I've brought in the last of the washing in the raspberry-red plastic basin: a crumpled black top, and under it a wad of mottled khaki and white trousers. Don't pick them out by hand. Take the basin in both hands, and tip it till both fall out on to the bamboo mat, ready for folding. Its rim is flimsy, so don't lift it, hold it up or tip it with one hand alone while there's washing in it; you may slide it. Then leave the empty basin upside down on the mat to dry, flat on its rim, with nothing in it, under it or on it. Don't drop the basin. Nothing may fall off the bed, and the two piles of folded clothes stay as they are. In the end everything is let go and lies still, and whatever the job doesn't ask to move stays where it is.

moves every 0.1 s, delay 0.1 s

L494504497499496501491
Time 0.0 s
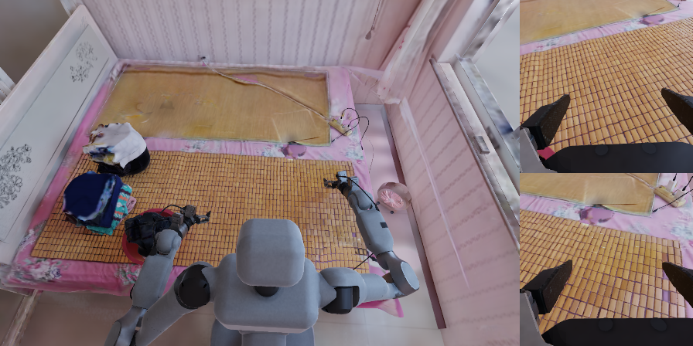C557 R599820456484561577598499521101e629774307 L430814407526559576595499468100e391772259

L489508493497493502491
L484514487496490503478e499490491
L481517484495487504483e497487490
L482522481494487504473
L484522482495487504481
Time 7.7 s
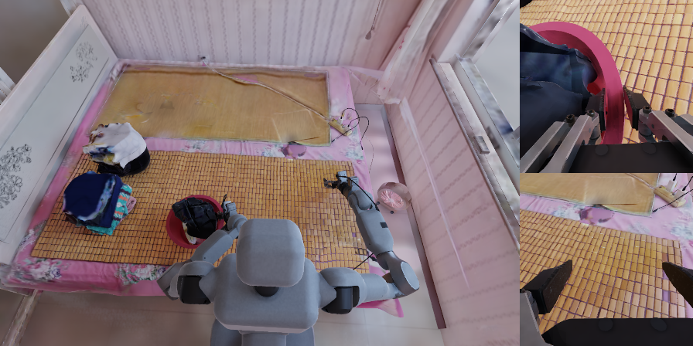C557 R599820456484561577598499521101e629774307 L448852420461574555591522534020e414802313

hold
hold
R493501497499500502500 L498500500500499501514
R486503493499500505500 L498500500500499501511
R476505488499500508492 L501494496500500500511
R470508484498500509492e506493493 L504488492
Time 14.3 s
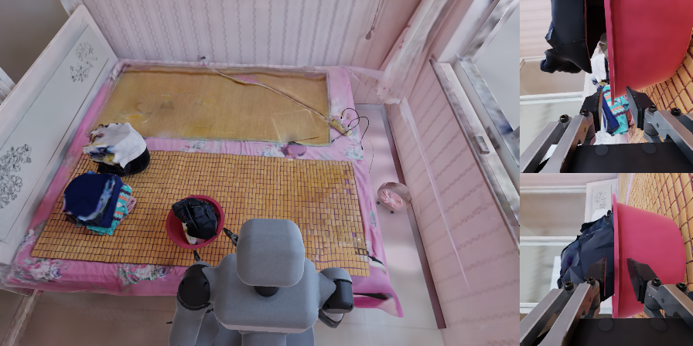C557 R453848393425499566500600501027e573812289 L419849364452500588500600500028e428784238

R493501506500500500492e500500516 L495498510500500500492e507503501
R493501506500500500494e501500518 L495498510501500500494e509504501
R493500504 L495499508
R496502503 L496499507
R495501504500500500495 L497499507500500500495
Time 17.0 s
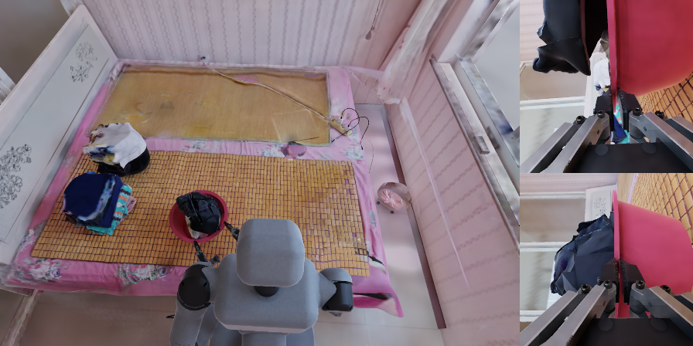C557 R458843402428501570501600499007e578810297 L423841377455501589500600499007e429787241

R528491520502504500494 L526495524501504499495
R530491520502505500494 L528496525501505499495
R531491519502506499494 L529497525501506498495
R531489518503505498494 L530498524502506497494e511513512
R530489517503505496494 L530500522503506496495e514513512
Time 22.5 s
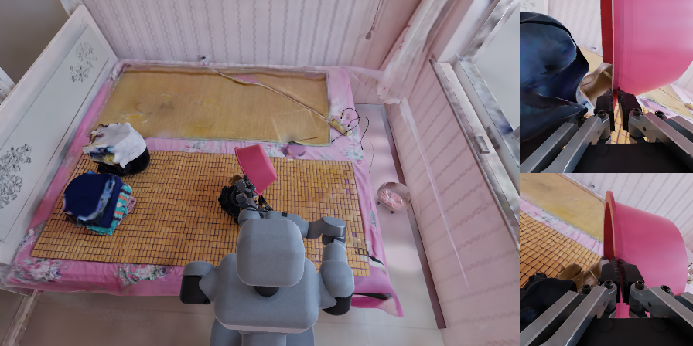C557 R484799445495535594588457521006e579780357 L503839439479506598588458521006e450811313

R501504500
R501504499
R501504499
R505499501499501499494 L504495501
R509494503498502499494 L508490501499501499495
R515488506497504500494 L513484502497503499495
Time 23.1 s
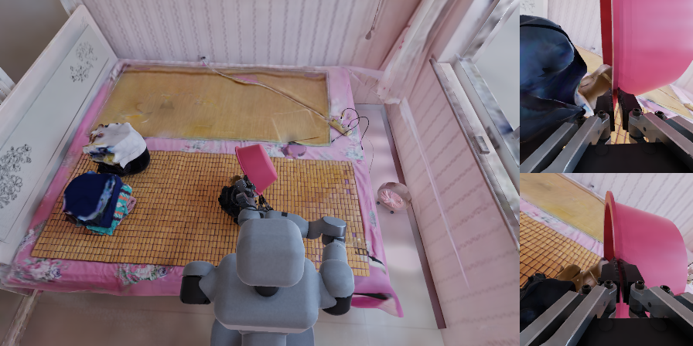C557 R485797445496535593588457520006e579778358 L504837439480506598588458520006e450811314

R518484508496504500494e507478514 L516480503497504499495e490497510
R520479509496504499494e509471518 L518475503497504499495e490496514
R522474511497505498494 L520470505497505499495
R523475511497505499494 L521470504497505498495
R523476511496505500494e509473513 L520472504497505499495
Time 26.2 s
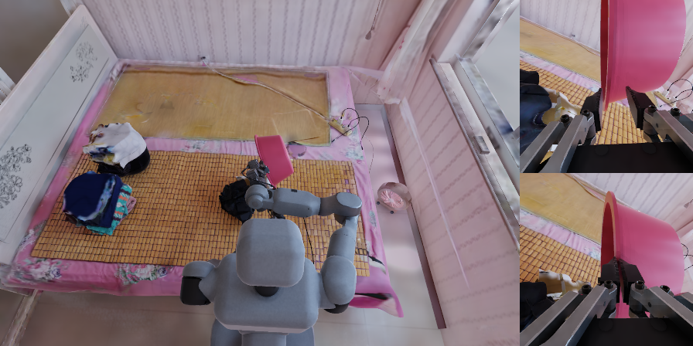C557 R506780452510545589589456512006e590748370 L520814430496516599590457511031e441809319

R525507482503496493494 L487504466499504500506
R528511480503495492494 L480503469499503500507
R526515479502495492494e527483490 L477502471500503500505
R525518479502495492494e524481491 L474502474500503500507
R524517480502494492494 L473503476500503500505
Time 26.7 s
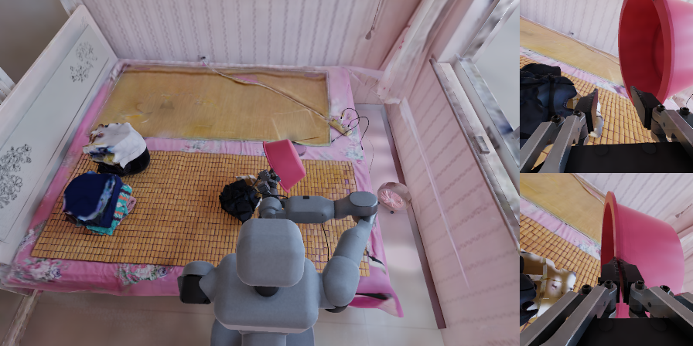C557 R519785443509539591582444516006e603740365 L510815416501516599590458506041e426807309

R525518480502494492494 L472502479500503499507e466488473
R524520480502495491494 L470502480500503500505e466486473
R523523480502495491494e517496489 L466501483500502500506
R523525480502495491494e516497488 L466501484
R523525481502495491494 L466500486500502500506
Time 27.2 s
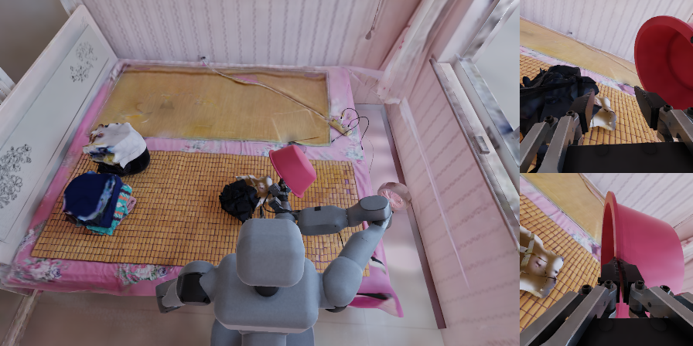C557 R531794434506534594570432520006e613737359 L494816408505516599590457502049e407799299

R522525481503494491494 L466500486499502500505
R522528480502494491494 L465498488500502500506e467472482
R523530480501495491494 L466497489e469471480
R521529481502495491494 L464498489499502500506
R521529482502495491494e514513484 L465497490499502501505
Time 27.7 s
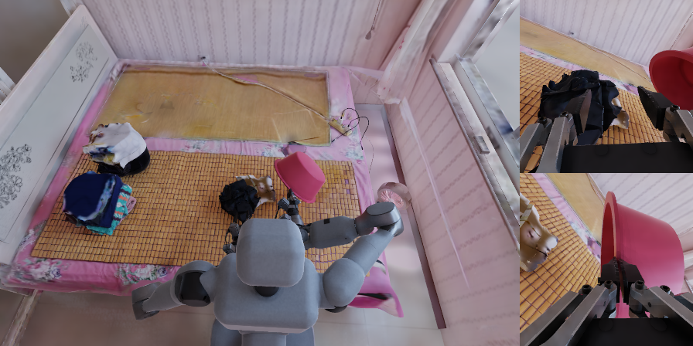C557 R541805425501527596557421522006e620738352 L477816402509516598590457499057e391785293

R522530483502496490494e514515482 L467494492500502501506e474466487
R524531483502496490494 L470495493500502500500e478468485
R521532483502495490494 L470495494500502500506
R522532484502495490494 L473494495
R520531484503495490494e510516483 L478493497500501501505e486474493
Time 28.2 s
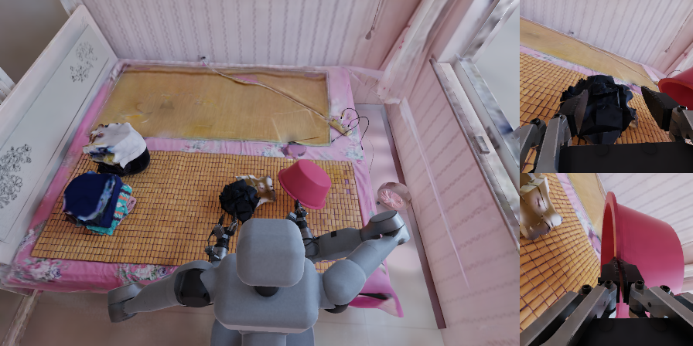C557 R550819417495523597540411523006e624743346 L462814400513516598590457496065e379769289

R521531485503495490494e511519480 L481494497500502500500e490477490
R521534485502496491494 L482495497
R519533486503496490494 L484495498
R518533486503495490494 L490495499500501501500
R516533486503494490494e504519484 L493495499e498491490
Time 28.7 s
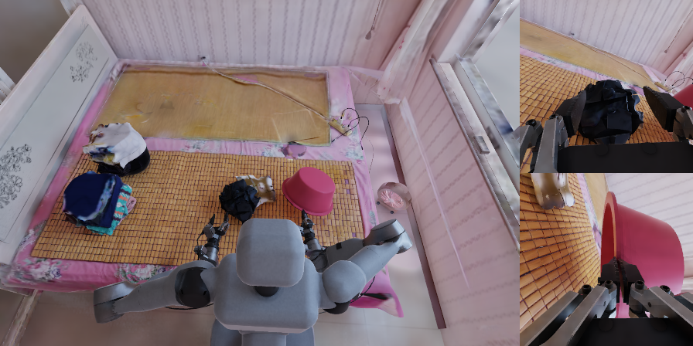C557 R558834410489519598523405521006e626750341 L454811399515516598590457494067e374759287

R516533487504495490494e505522481 L496497499e502499484
R519536488503496490494 L497500499
R515535490503495490494
R512534491504494490494e496522489
R508533492503495490494e497524486 Le506506483
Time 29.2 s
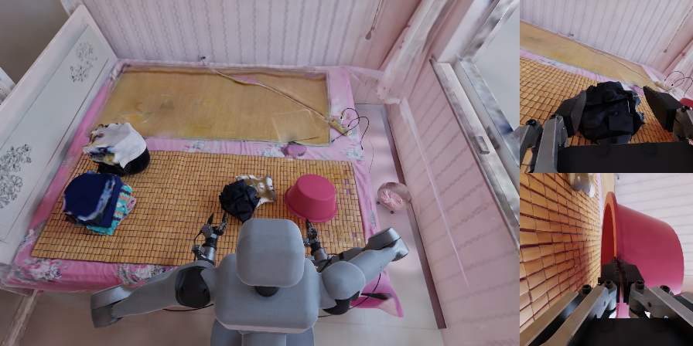C557 R563850405481515597504401516006e625759337 L453810399515516598590458493067e374758284

R510533495502497491494 Le508508479
R505529497499498497494 L497500500
R502527497496500501494
R502528495491501503494e502508489 Le508507482
R501528494489502503494e505505488 Le511509477
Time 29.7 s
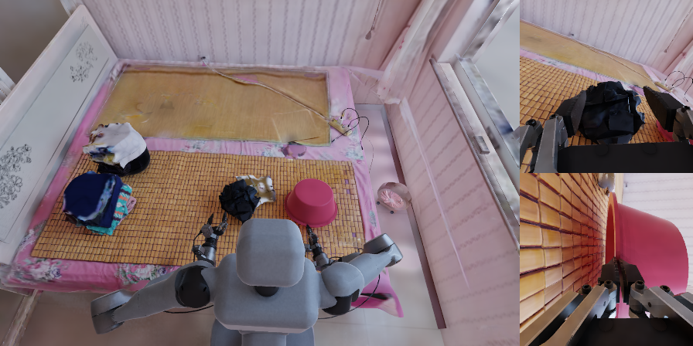C557 R565864403479520596500402520007e623766334 L453810399515516597590458493067e375759280

R504519495492502502494 L498500499
R503517495492502502493
R503518495491502502493
R503516495492502501492 Le512509477
R502513496493501501491 Le514510475
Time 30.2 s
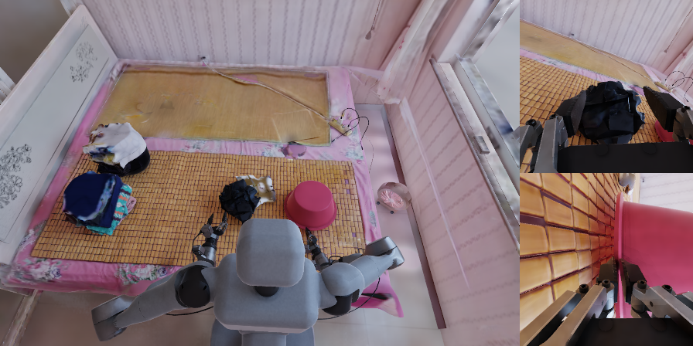C557 R566871402480531593504405532010e624766332 L454810399516516597590458493067e378762275

R502509496495501501491 L496500500
R502509496495501500491
R502511496494501500491 Le511507484
R502512496493501500490 Le513509480
R502511497493501500490 L498501500
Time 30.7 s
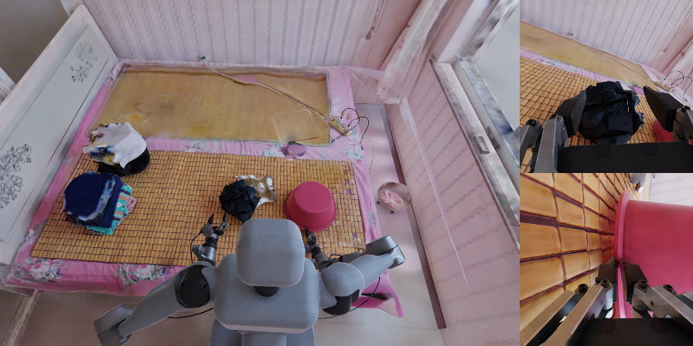C557 R566874402480538590506408540011e625765333 L453810399515516598590457493067e381764269

R502508497495501500490
R502505496
R502505496 Le507504490
R502505496 Le506503491
R502505496
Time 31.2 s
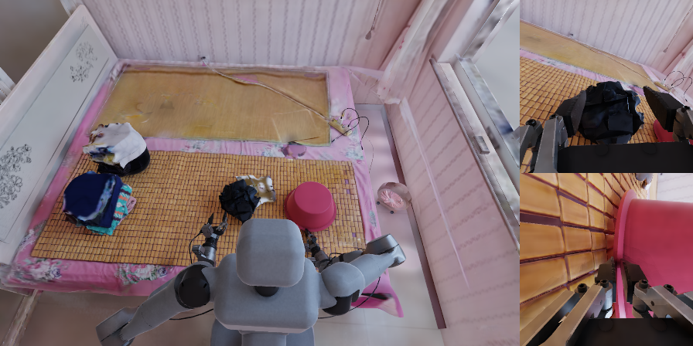C557 R566875402481541589506410542011e625764333 L453810399515516598590458493067e383765266

R502505496
R502504496
R501503497
R501502497
R501502498
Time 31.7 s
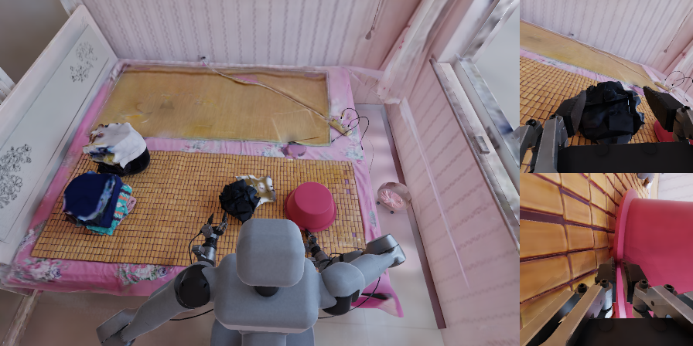C557 R566876402481541589506410543012e625764333 L453810399515516598590458493067e384766265

R500501498
hold
hold
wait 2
R500500500500500500514
R500500500500500500505
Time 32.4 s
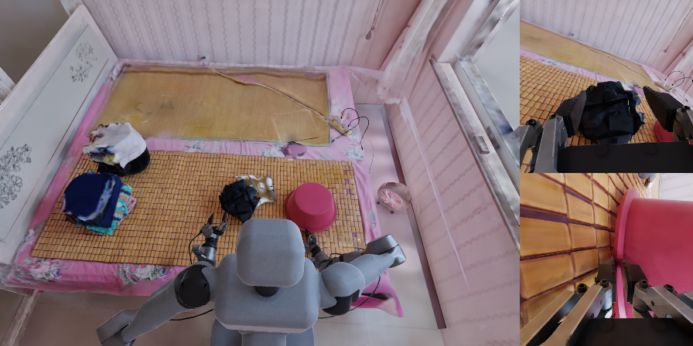C557 R566877401481542589506410544013e625764333 L453810399515516598590458493067e384766265

hold
R499498503
R499498503
R499498502
R501498495
R503498489
R504497482
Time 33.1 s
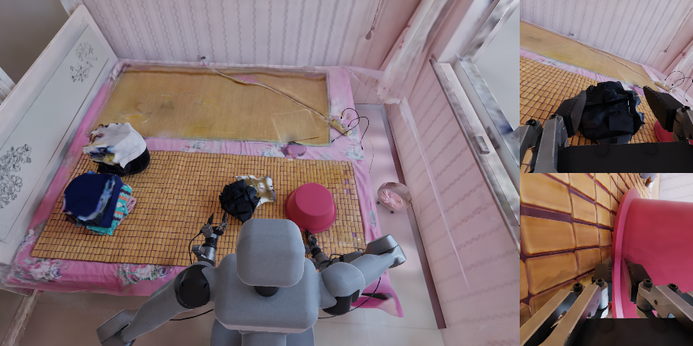C557 R567876399481542589506410544017e626764332 L453810399515516598590458493067e384766265

R505495478
R505488475500500500518
R505482474500500500518
R504473475499500501534
R503465478499500501524
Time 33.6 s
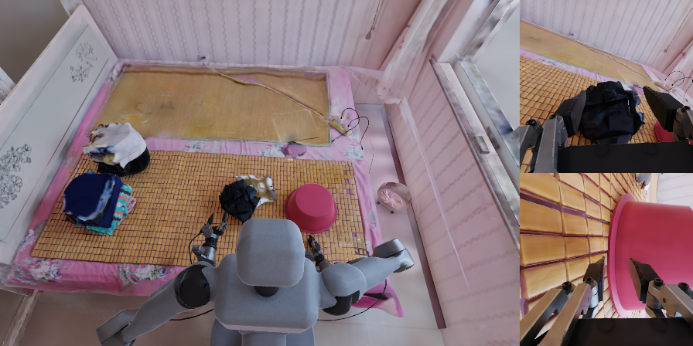C557 R569869387481542589506410544039e631759326 L453810399515516598590458493067e384766265

R502463484500500501531
R500466486500500501520
R500474492500500500512
R499481495
R499490499e505493491
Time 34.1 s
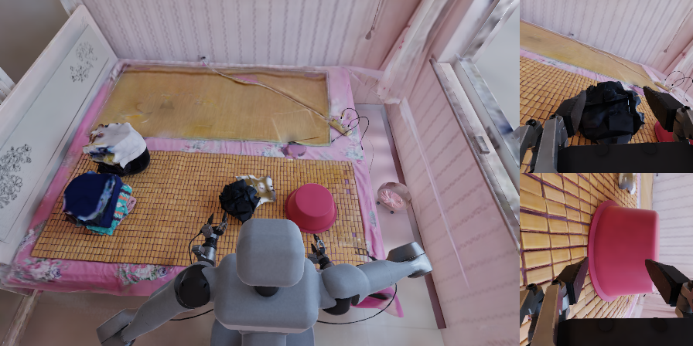C557 R570854382481542589506410543069e638749319 L453810399515516598590458493067e384766265

R500497499e503498493
R500500500
hold
hold
hold
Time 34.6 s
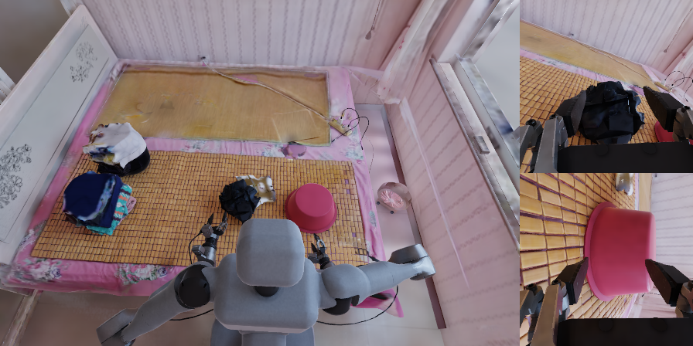C557 R570854382481542589506410543069e639747317 L453810399515516598590458493067e384766265

hold
hold
hold
hold
hold
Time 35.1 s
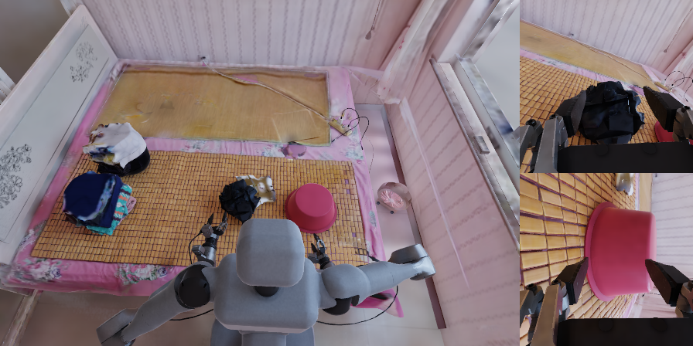C557 R570854381481542589506410543069e639747317 L453810399515516598590458493067e384766265

hold
hold
hold
hold
hold
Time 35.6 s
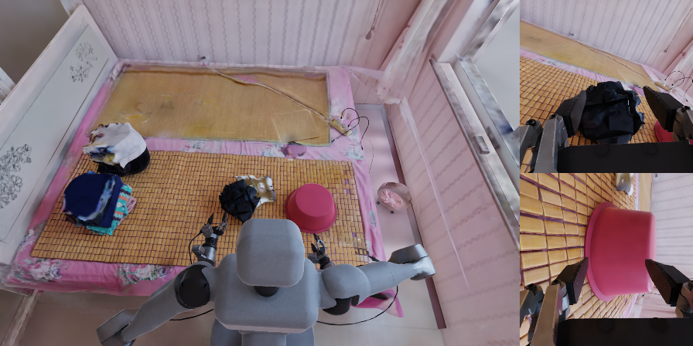C557 R570854381481542589506410543069e639747317 L453810399515516598590458493067e384766265

done
